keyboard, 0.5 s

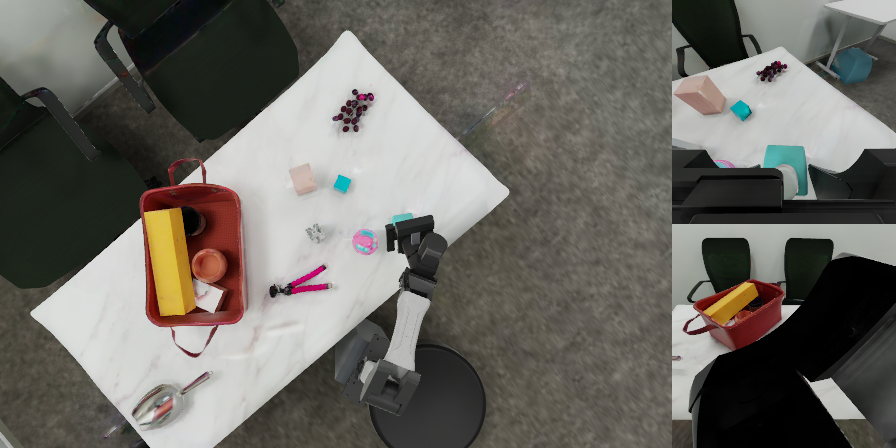R 182 1444 76, -19 62 76, 98 3 22, 72. Camera 1545, 0 100 6, 100 0 0

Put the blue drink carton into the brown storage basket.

-
